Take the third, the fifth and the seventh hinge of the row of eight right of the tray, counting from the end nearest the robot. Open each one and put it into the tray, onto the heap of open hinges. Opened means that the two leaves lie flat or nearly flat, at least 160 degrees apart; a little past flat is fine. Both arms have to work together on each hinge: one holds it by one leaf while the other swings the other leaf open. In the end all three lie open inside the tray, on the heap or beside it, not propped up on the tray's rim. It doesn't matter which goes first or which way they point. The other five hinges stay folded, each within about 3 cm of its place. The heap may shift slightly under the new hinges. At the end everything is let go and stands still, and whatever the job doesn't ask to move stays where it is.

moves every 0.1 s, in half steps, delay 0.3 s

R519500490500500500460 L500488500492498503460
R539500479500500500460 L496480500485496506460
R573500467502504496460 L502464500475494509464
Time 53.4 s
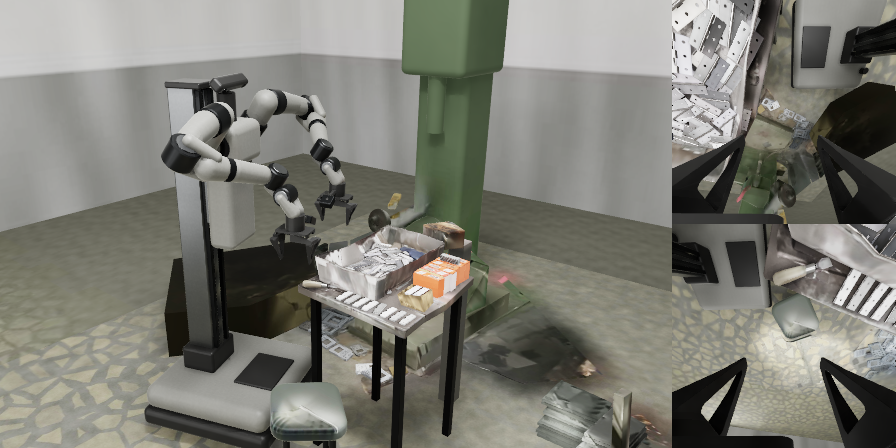C519 R467670653498600500593502463089e400582622 L497671738494600499407495536089e471582809

R593500461507506493475 L497458496468494514484e453442524
R600504460511510491491 L508454499466492512500e451440518
R589510465513510492500e542528501 L520448498467490510500
R589512465513510492500e544532503 L531450494467490510500
R597508462514512488500 L529456491466492512500
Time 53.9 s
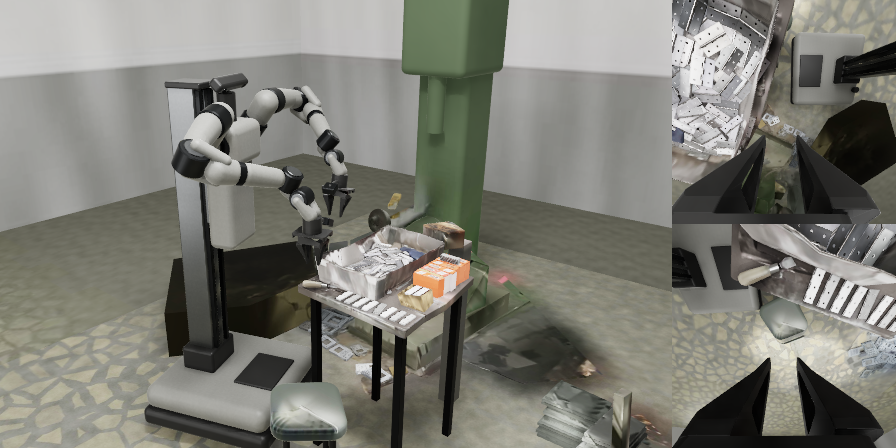C519 R483670646502600502591499459030e407586622 L497663736487597478406495535037e464575814

R603504462514512486500 L532462488466492512500
R591516467515510492500 L532466488466492514500
R590524469515510492500 L532472484464492516500
R597522468513512490500 L534476484464492516500
R594526469513510490500 L537480480464492514500
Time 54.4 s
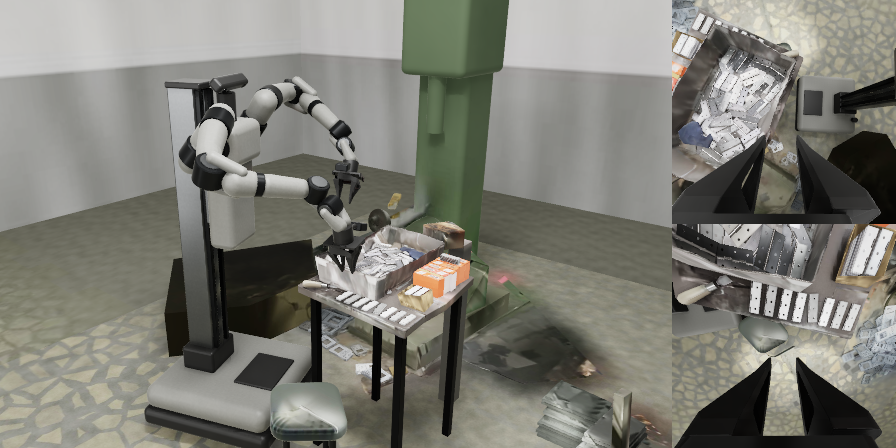C519 R510672634513598514586496449030e420596624 L506649732481582446405498530037e459569816

R592532473513510490500 L537482476464494514500
R588544476513510492500 L535482474464496516500
R585554482513510492500 L539486475464494516500
R560564501513508492500 L539488475464494516500
R538572521513506494500 L540490473464494516500
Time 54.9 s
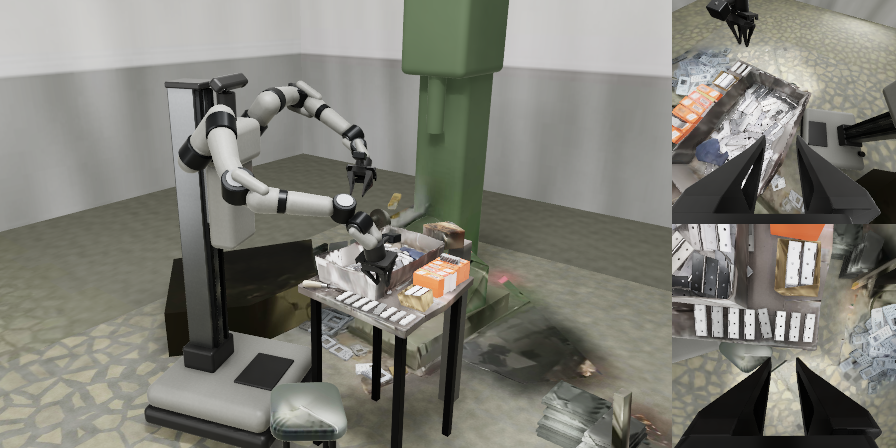C519 R532678624524595521580493440030e434606631 L516642728478561424403496524037e462573816

R511564522506504497500 L535494476468496512500
R493554523 L529496477472496511500
R488540513 L518498482479498509500
R486534498 L514500488485498508500
R488526497 L507502495491500505500
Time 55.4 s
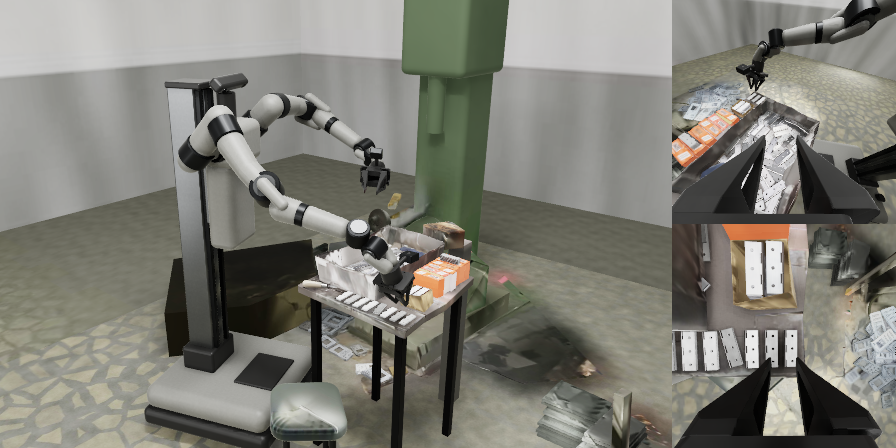C519 R543691625531591528576494435030e450613645 L527638723478534408402493521037e469584813

R490522499
R494514497
R497508496
R499504494
R497502494
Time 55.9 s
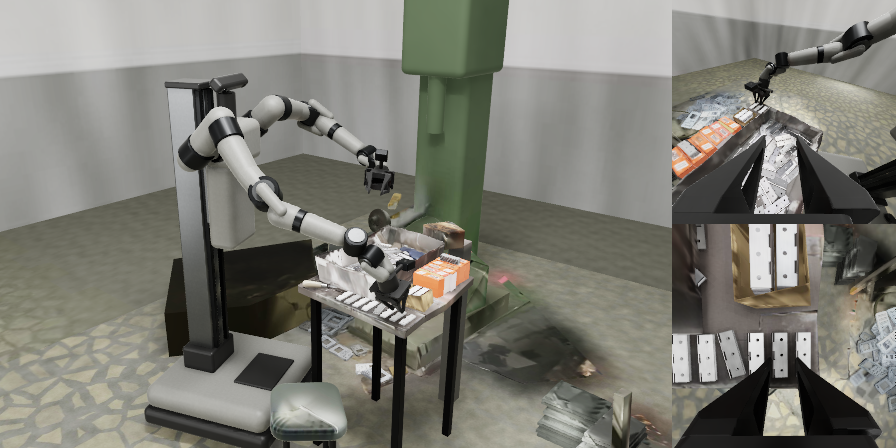C519 R541698627530591528575495435030e449616645 L530638721478525406403491521037e472589812

R497502492
R499504494
R499504496
R496502498
hold
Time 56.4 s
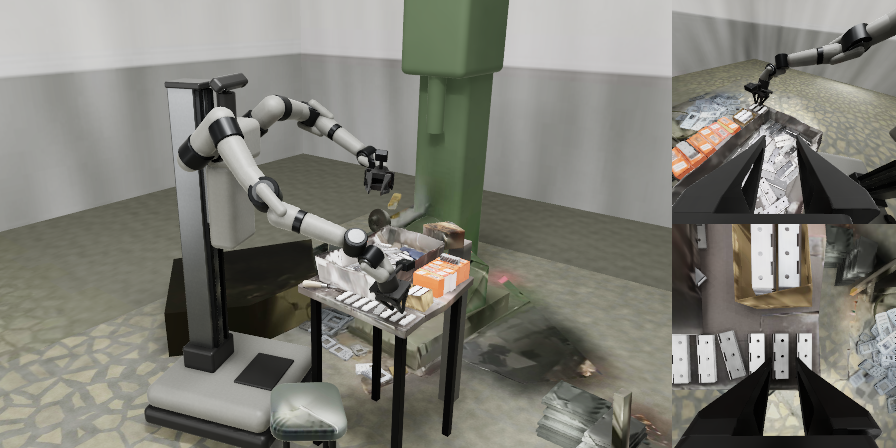C519 R541698626531591527576494435030e449616645 L530638721478524406403491521037e472589812

hold
R499500496
hold
hold
R498506502
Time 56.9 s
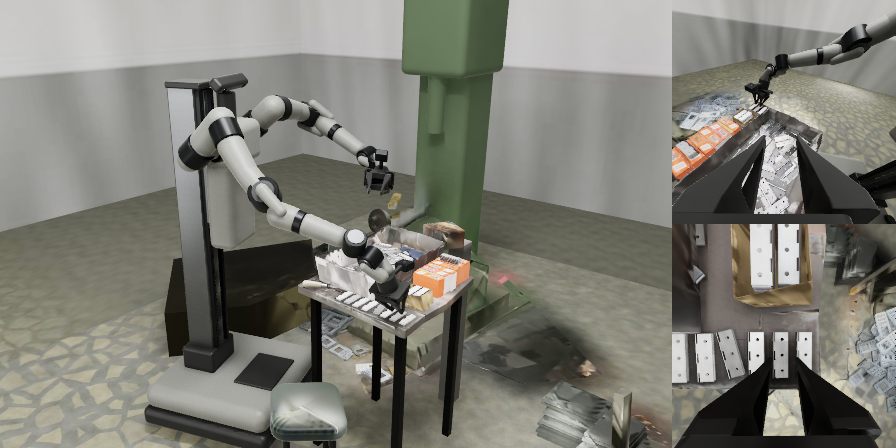C519 R541698627531591527576494435030e448617645 L530638721478524406403491521037e472589812

R496512503
R494514503
R496510503
R498508504
R500508504
R497510506
R498510504
R498510504
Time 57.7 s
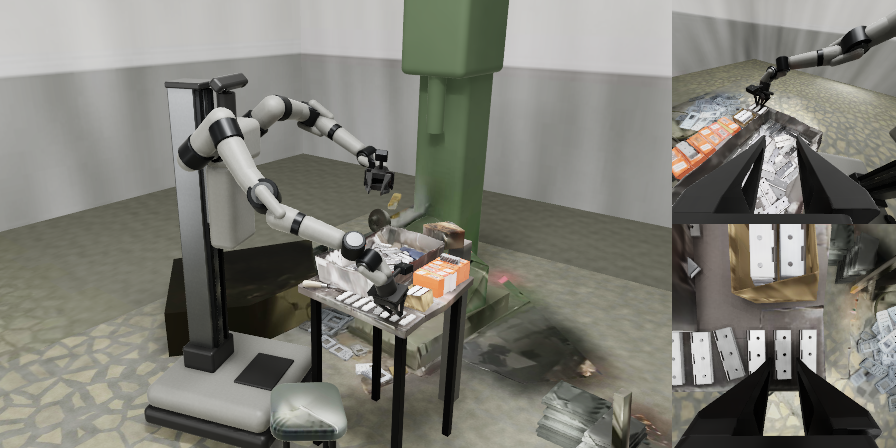C519 R540701626531591527575494434030e448618645 L530638721478524406403491521037e472589812

R499506506
R500504504
R500504502
R500504504
R500504504
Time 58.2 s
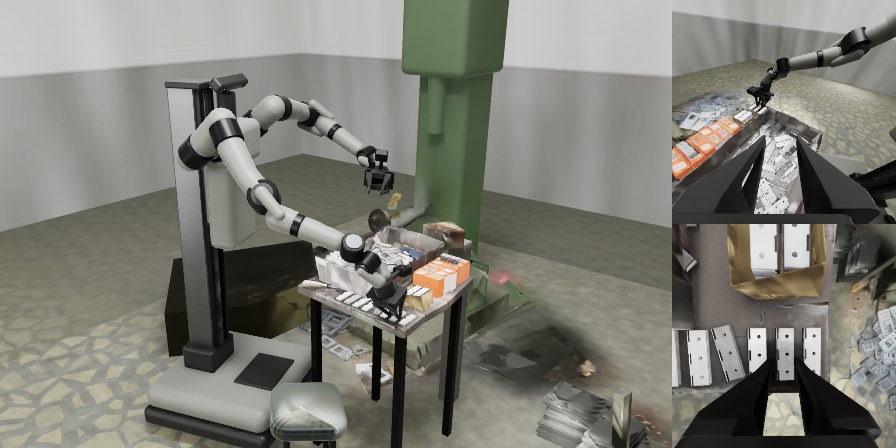C519 R539702626531591527575494434030e448618645 L530638721478524406403491521037e472589812

R500504504
R500504504
R500504504
R500504504
R500504504502500500494
R500504504502500500494
R498504504502498500488
R498504504500498500488
R498504502500500502488
R498504500500502502494
R498502502500500500494
R498502502502500500494
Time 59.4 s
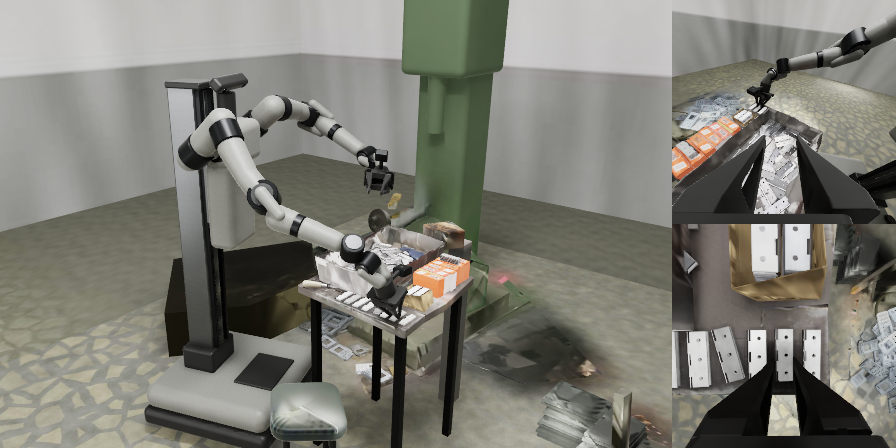C519 R540702627531591527576494435022e448619646 L530638721478524406403491521037e472589812

R496504500502500502504
R496504498
R494504499
R494502497
R494502497
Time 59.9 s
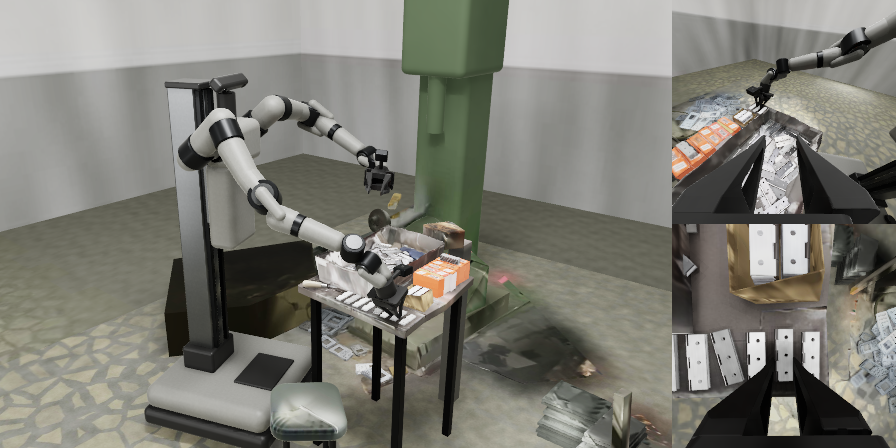C519 R540702627532591527575493435022e448619646 L530638721478524406403491521037e472589812

R496502501
R496502501
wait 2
R500498500
R502494498
R504490497
R507488495
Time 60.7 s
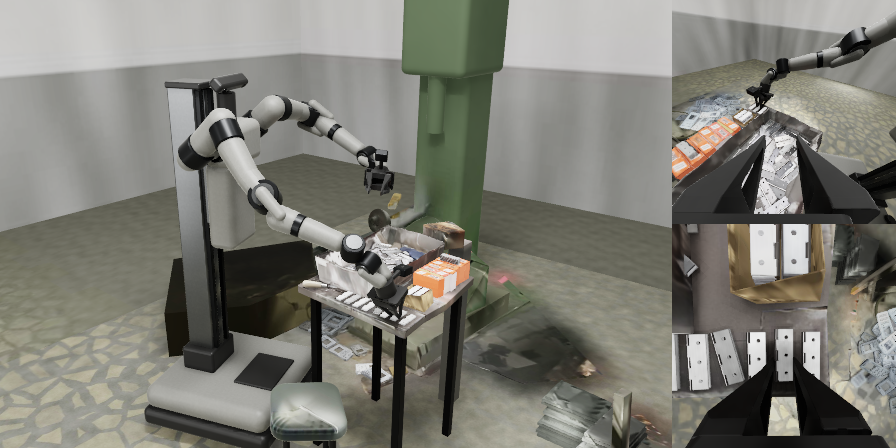C519 R540702627531591528575494435022e448618646 L530638721478524406403491521037e472589812

R509482495
R511476493
R509464495
R505454493
R503416492501500492500
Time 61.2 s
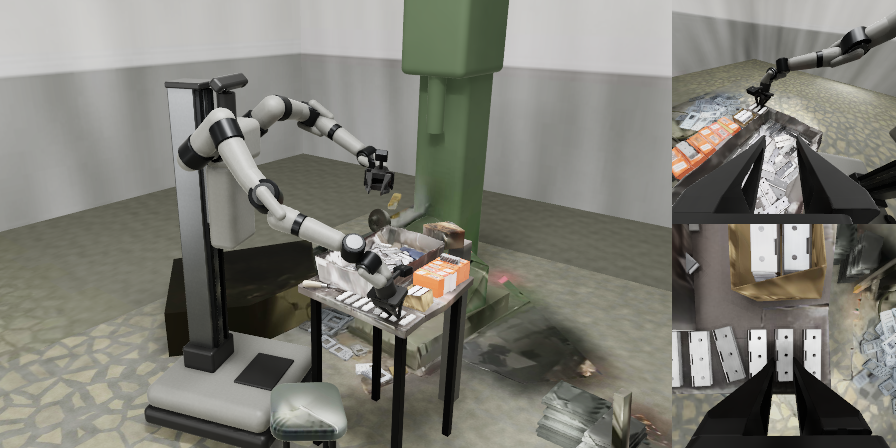C519 R539702627529591529576496435022e447617645 L530638721478524406403491521037e472589812

R499384496505498489500
R489384509514494484500
R477402519523494481500
R467428542527490479500
R461448556530490482500
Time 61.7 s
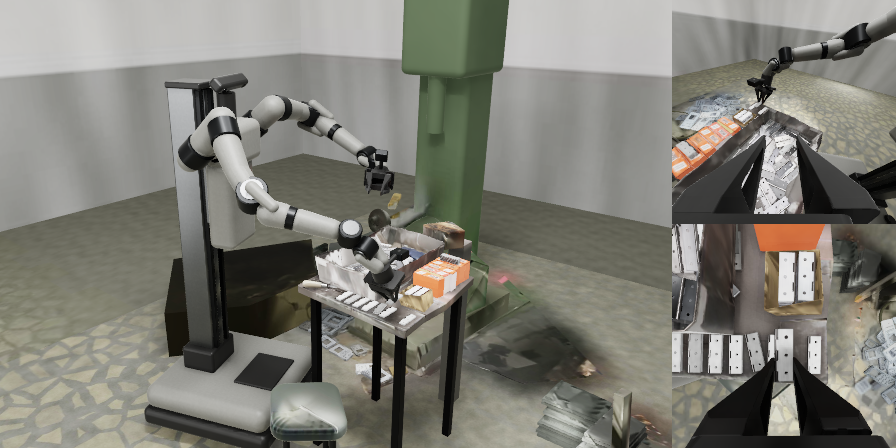C519 R537684631533587538578497438022e437614635 L530638721478524406403491521037e472589812

R462454564530490482500 L497504490
R466450566529490477500 L493508477
R471450571531490476500 L489518458
R471458573531490478500 L484524448
R472466579531490480500 L479530439
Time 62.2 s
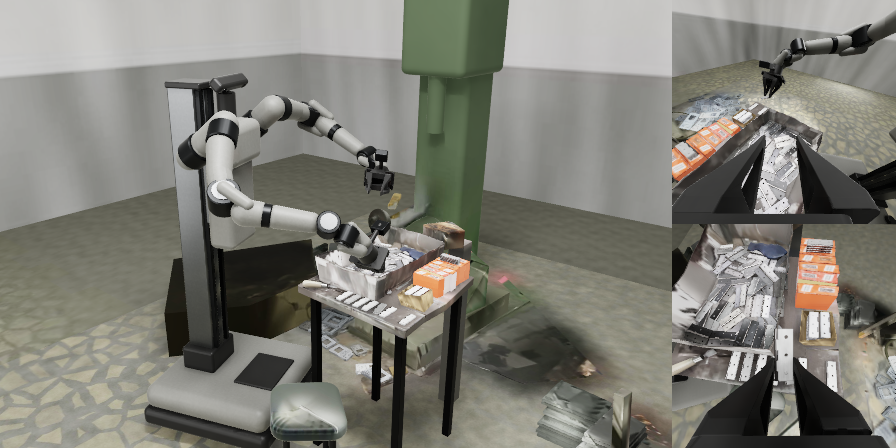C519 R528670647540566563584501446022e421614626 L530638719478524405403492521037e473590811

R474466581531490480500 L477532441
R480466582531490478500 L479530441
R486468585533490478500 L479528443
R494474578529490479500 L482526447
R503476573526492481500 L483524456
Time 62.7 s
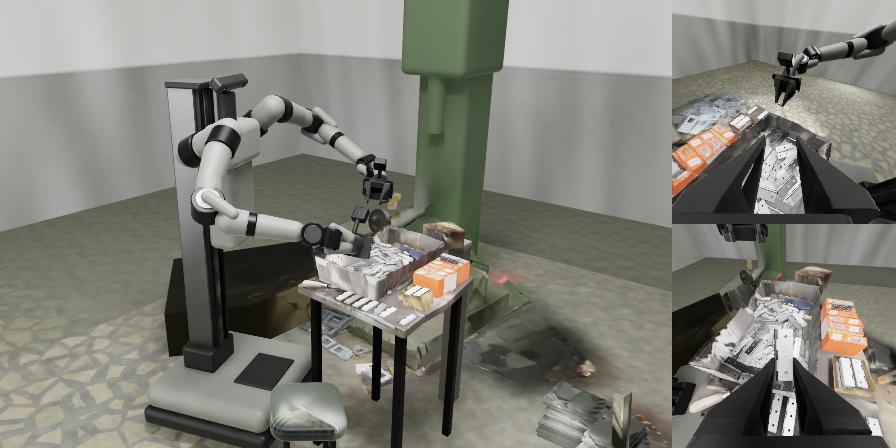C519 R519664668541538583589501455022e412619625 L527644706478524405402492520037e476596807

R510478554520494486500 L488518468
R511482540513496490500 L492516481
R510486517507498495500 L497514492
R507486509 L496512498
R504488502 L498512502
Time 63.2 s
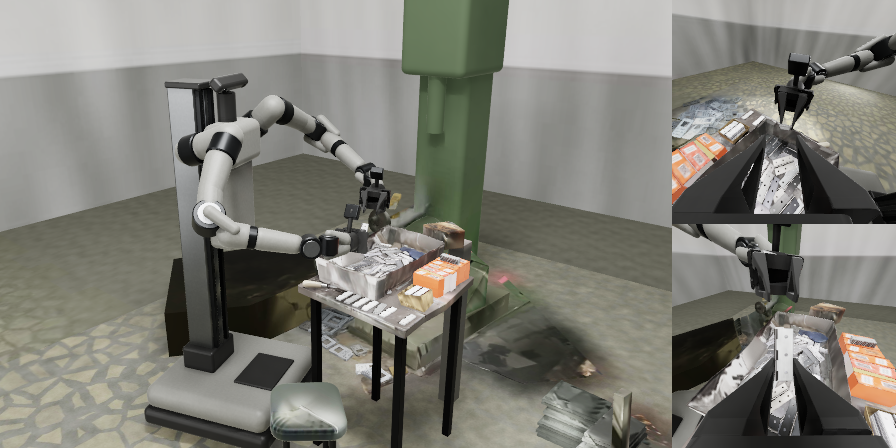C519 R518661682539518590592499460022e412628629 L524647696477522405403492522037e479601804

R506486503 L498510502
R506486503 L498510502
R506486503 L498510502
R504490502 L498506502
R504492500
R502494500
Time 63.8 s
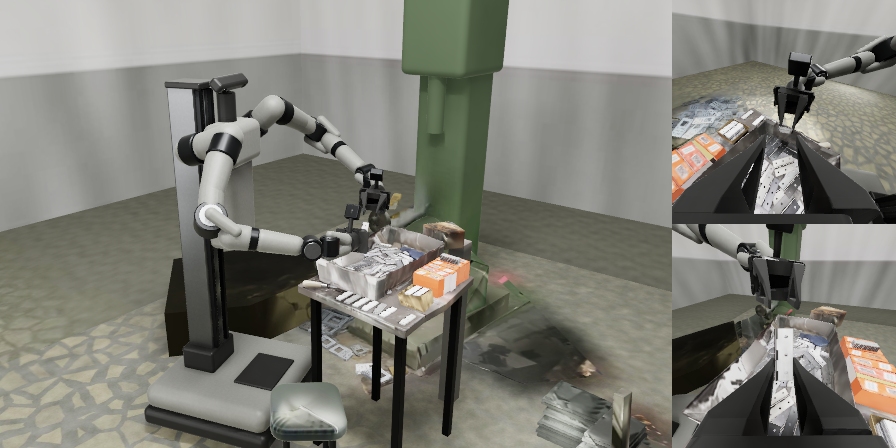C519 R519661683539516591592499461022e413629630 L524648696477523405403492521037e479602803

R502494500
hold
hold
hold
L491504491498500502500
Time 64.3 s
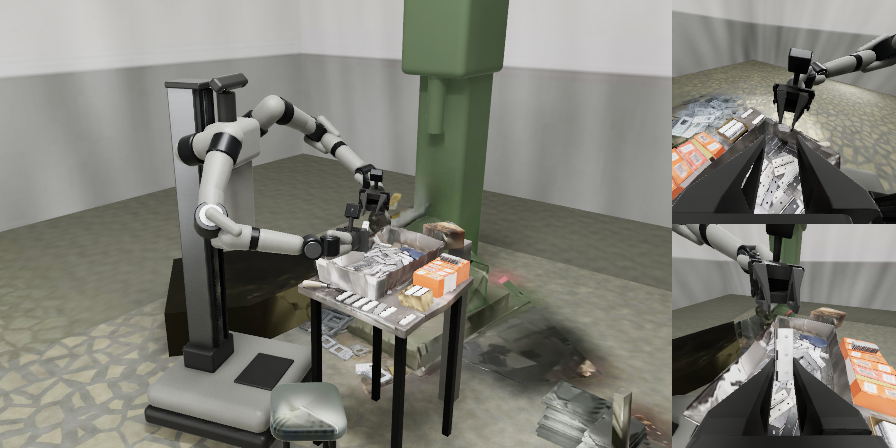C519 R519660683539515591592498461022e413629630 L524649696477523405403492521037e479602803

L484506484496500503500
L480508467
L482506453
L486500454
L490502465
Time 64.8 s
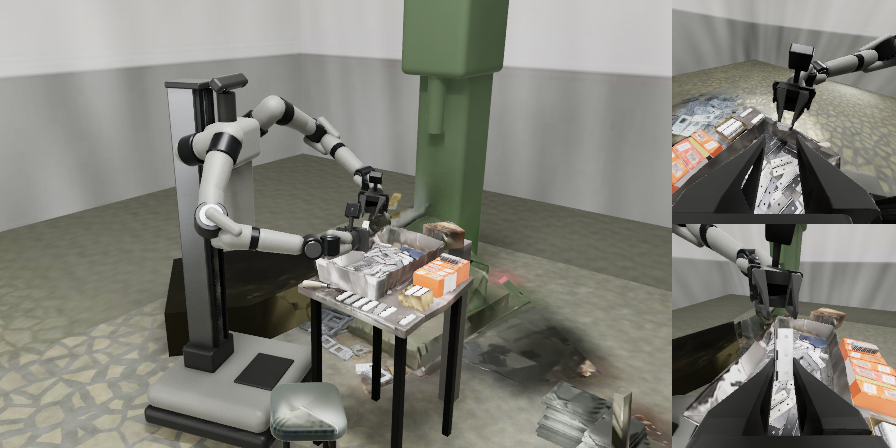C519 R519660684539515591592498461022e413629630 L522651694478523405403490520037e479604802

L495502477
L496502483
L499502494500498500463
L500502498500498500463
L500500500500500500478
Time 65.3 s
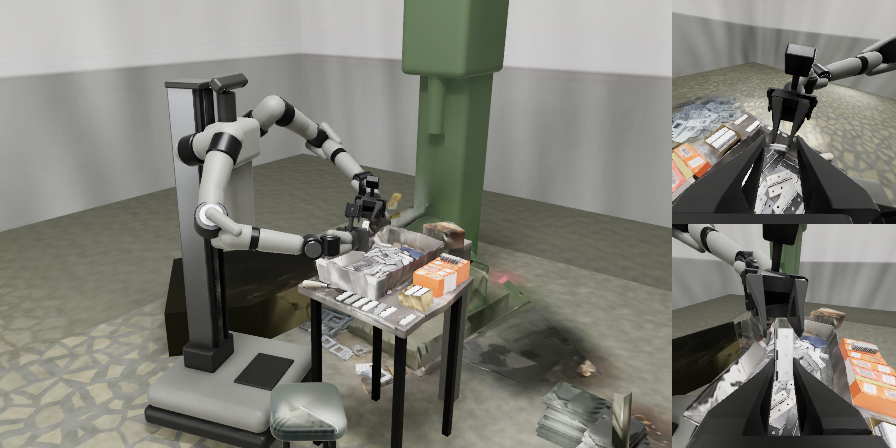C519 R519660684539515591592498461022e413629630 L520651686477521405403491521037e481607799

L500500500500500500479
L500500500500500500479
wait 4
R500500498497512492500 L502502500501488508490
R498500498494524485500 L504502502504476515490
R496498501494530479500 L498504502507470521490
R496502501493534479500 L499506506509468523490
R494500501493534479500 L497506506507468523490
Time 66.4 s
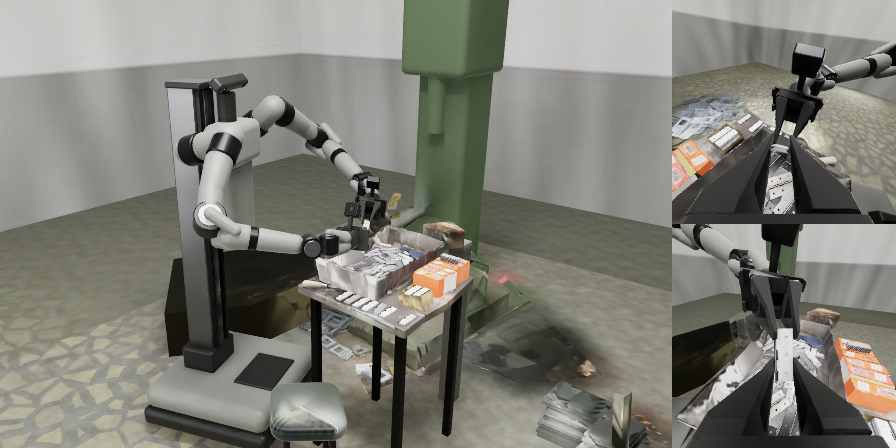C519 R520659683544516588590494456022e411629629 L521651685483521404402488515022e481607799

R494500499493534479500 L498504504507468521490
R494502499494532481500 L500504502507470521490
R494502499494530481500 L498504504508472519490
R494502501496520487500 L498502504504482513490
R496502503499508494500 L496500501501492506490
